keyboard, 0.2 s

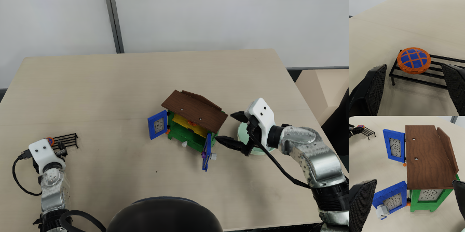R 142 458 335, -75 40 53, 58 0 82, 81. L -377 628 376, -50 26 82, 85 -1 52, 60. Camera 671, 2 78 63, 100 -2 0

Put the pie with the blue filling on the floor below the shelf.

L> a3 f1 w6
